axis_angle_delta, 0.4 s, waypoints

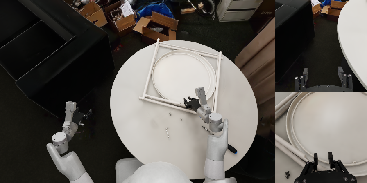R 469 -300 97, 74 20 -64, 26 -97 -1, 25. L 457 326 136, 77 -23 -59, -26 -97 4, 71. Camera 128 49 1113, 39 -4 -92, -11 -99 0

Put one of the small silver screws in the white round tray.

right position: -10.9 3.4 -5.4; rotation: -0.31 0.95 0.01 6.4; gripper: 2.4
